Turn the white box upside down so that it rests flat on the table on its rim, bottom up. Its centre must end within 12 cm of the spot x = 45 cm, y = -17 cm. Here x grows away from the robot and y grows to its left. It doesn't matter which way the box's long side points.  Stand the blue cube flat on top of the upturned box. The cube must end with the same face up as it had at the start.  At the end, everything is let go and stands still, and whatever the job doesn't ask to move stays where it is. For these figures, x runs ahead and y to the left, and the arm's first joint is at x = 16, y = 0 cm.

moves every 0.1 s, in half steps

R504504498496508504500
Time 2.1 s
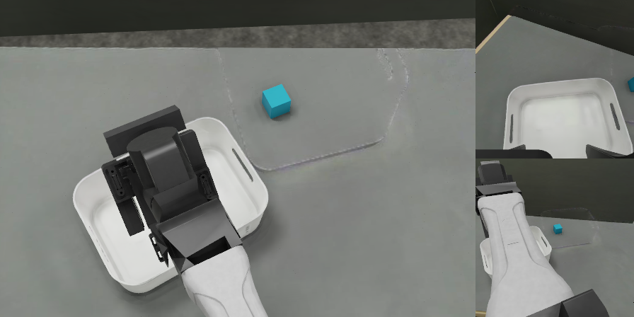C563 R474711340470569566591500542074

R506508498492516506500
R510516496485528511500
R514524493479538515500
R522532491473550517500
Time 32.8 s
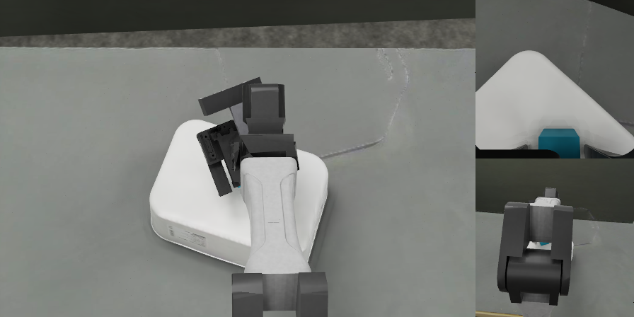C563 R503741362477584548591501541068

R499488514506500500500
R501486516506500500500
R501472514506500500500
R501458512506500500500
R506430504506500500500
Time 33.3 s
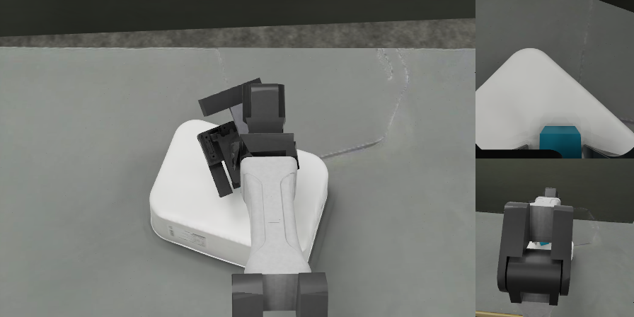C563 R503741361477585547591502541067

R510404502510500500500
R512388499512500501500
R512388493512500501500
R510418496510500500500
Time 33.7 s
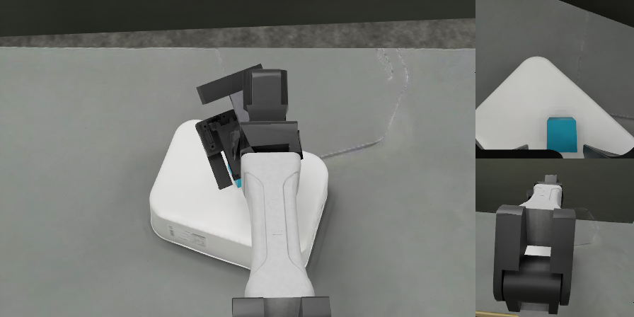C563 R503728360477584548591501541067

R510450498508500500500
R510474504
R510478510506498500500
R509476514508498500500
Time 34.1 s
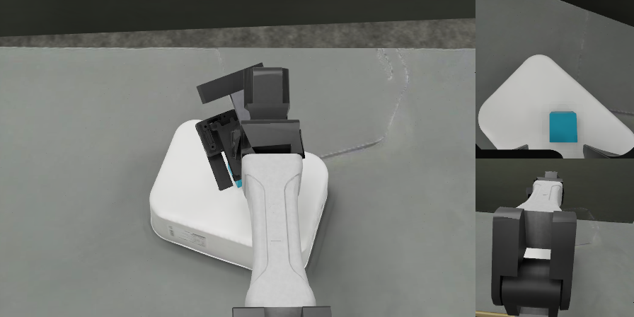C563 R503727358477585547591502541067

R509474516510498500500
R505476518510498500500
R501480516510498500500
R498486510506498500500
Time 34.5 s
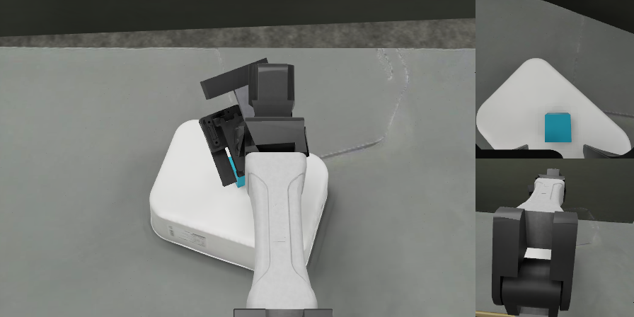C563 R505725359477584549591501541067

R498492508
R498492506
R498496504
hold
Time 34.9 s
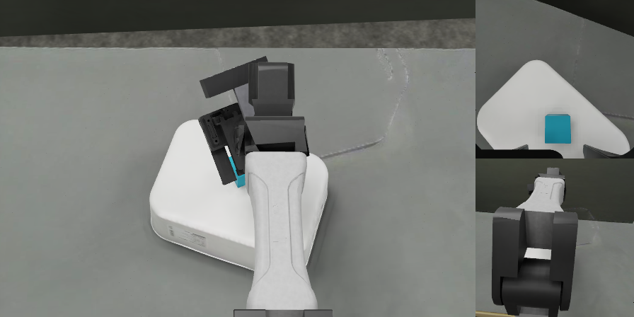C563 R504724359477584550591500541067

hold
hold
hold
hold
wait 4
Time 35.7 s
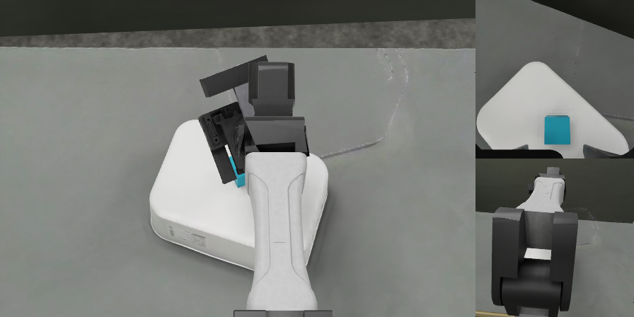C563 R504724360477583550591500541067

hold
hold
hold
hold
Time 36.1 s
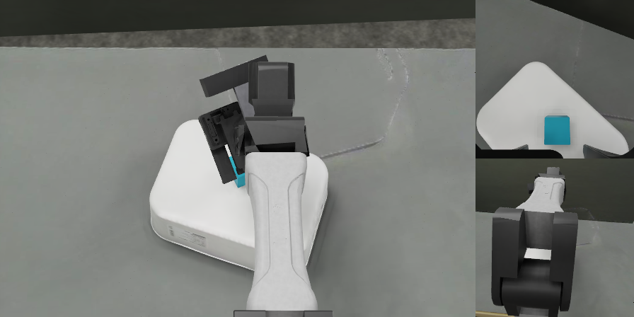C563 R504724360477583551591500541067

hold
hold
hold
hold
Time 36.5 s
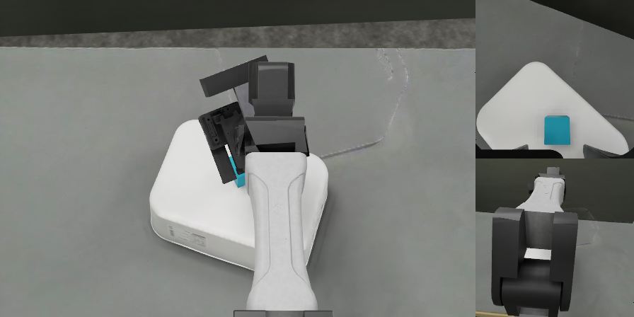C563 R504724360477583551591500541067

done
